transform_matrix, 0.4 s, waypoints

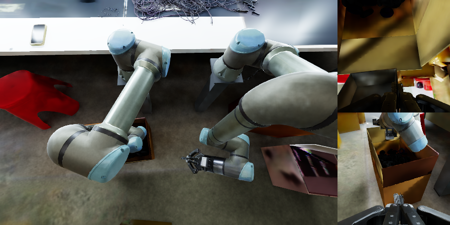R -462 -8 502, 19 76 -62, 97 -24 0, 0. L -409 522 464, -10 92 -39, -99 -8 7, 4. Camera -445 103 1296, 30 -4 -95, -4 -100 3
right matrix: 0.148 0.970 0.194 -0.462 0.598 -0.244 0.763 -0.008 0.788 0.003 -0.616 0.502; gripper: 0.000
left matrix: -0.033 -0.995 -0.097 -0.409 -0.390 -0.076 0.918 0.522 -0.920 0.068 -0.385 0.464; gripper: 0.004

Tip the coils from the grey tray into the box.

right matrix: 0.149 0.969 0.195 -0.462 0.597 -0.245 0.764 -0.008 0.788 0.003 -0.615 0.502
left matrix: -0.042 -0.994 -0.099 -0.407 -0.338 -0.079 0.938 0.518 -0.940 0.073 -0.333 0.480; gripper: 0.000
